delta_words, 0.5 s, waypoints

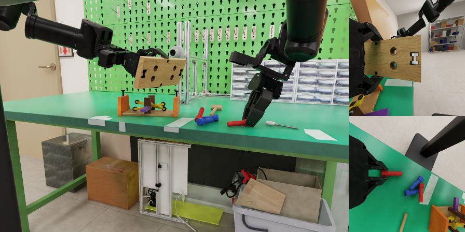R 227 153 700, -38 93 -1, -5 0 100, 21. L -33 11 798, 89 33 -30, -29 94 19, 96. Camera 172, 0 19 98, 100 0 0

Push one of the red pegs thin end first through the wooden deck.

R left 5 up 29 away 1 cw 1 tipleft 1 close 21 L right 0 close 42
